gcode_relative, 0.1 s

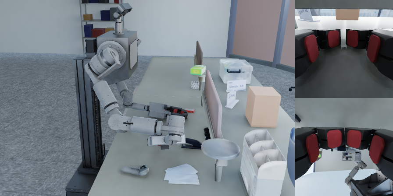R 362 -268 52, -22 84 -50, -97 -25 1, 1. L 520 207 23, 98 10 -18, 9 -99 -5, 2. Base. Head -7 49. Camera 491 -1762 868, -13 93 -34, 99 13 0

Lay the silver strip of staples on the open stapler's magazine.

T1 G91 G1 X0.0 Y0.0 Z0.0 A0.0 B0.0 C0.0 S0.0
T2 G91 G1 X0.1 Y-0.4 Z11.5 A0.0 B0.0 C0.0 S0.0
